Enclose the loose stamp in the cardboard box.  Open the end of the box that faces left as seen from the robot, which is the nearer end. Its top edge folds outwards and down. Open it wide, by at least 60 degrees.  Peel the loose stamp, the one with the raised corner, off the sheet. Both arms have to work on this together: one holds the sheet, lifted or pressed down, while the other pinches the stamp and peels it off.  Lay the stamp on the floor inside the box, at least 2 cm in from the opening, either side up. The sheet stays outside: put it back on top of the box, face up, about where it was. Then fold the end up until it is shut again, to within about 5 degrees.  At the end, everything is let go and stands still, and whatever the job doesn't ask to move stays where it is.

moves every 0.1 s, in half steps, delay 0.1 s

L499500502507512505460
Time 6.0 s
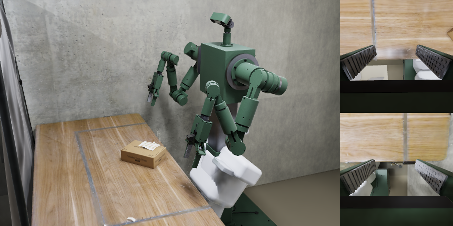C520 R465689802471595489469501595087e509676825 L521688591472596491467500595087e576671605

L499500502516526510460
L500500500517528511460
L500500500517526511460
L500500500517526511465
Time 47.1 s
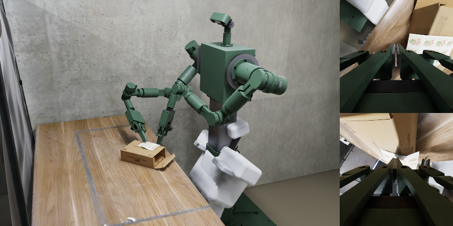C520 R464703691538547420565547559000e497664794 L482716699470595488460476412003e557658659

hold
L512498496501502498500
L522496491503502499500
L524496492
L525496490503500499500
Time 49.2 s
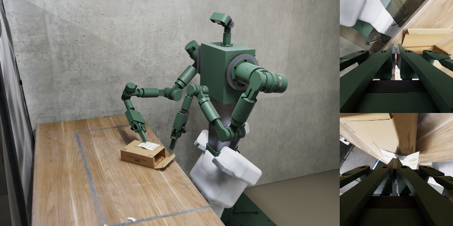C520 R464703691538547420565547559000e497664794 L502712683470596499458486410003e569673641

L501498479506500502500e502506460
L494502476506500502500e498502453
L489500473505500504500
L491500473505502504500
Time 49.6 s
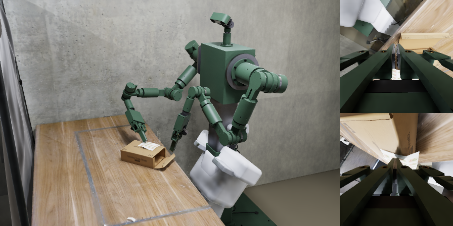C520 R464703691538547420565547559000e497664794 L502712678468595504458489410003e571675634

L494500475503502503500
L492502476504500506500
L487504478507500509500e512504443
L487506476507500509500e513502435
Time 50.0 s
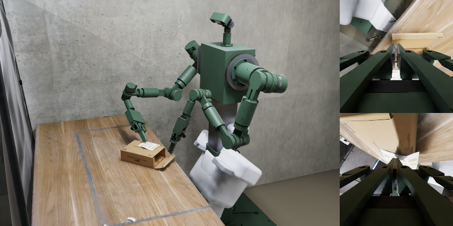C520 R464703691538547420565547559000e497664794 L499712673464593508457492410003e574676626

L486506474507500509500
L487506478506500506500
L485510484509502512500
L480512491513502517500e543506439
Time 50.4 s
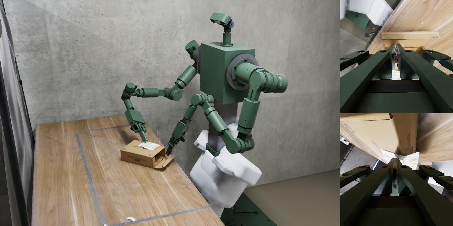C520 R464703691538547420565547559000e497664794 L495713669456589515457494410003e579677615

L481514489511500517500e544502437
L489510490505500508500
L489512494507502511500
L478512501512502519500
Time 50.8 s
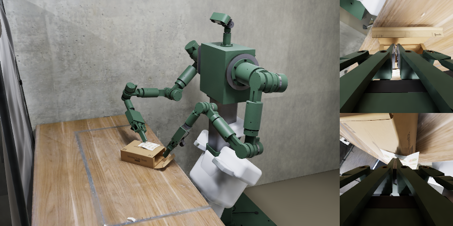C520 R464703691538547420565547559000e497664794 L491715668446581522456496410003e588678605

L484516496511500517500
L482514498511502517500e540494459
L480514501511502517500e532490458
L478514501510500514500
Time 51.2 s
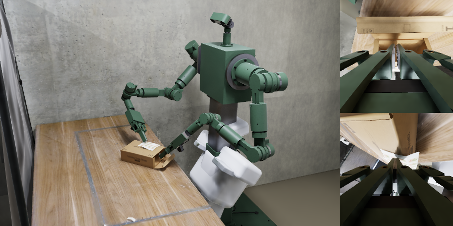C520 R464703691538547420565547559000e497664794 L486717669436570530456498410003e598678599

L485512501507500509500
L486508503507500511500
L478508507508502513500e514494486
L478510509509502512500e506494483
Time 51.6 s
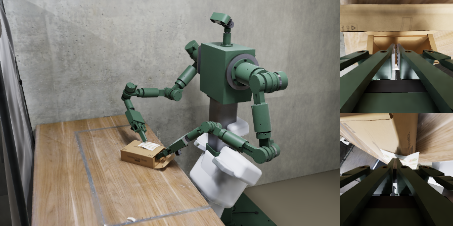C520 R464703691538547420565547559000e497664794 L481719670430562535455499411003e604678597

L476508508508502513500
L487506506505500508500
L498504499
Le495496492
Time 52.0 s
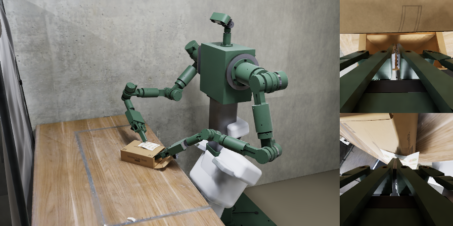C520 R464703691538547420565547559000e497664794 L478720671426556538454500411003e605677596

L500500500500500500520e493496491
L500500500498500499520
L500500500500500500515
hold
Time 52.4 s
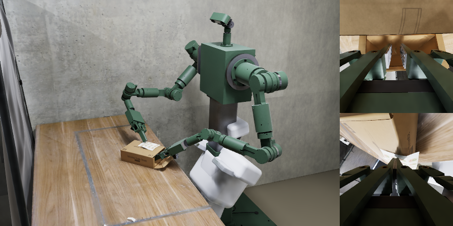C520 R464703691538547420565547559000e497664794 L478720671426555538454500411022e605677595

hold
hold
hold
L498498489
L494496476499500497500
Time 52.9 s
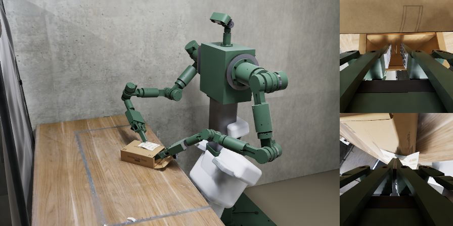C520 R464703691538547420565547559000e497664794 L478720670426556538454500411022e604677594

L495498483
R499490502 L498496489
R499478504 L498496487499500497500
R499474504 L499496485
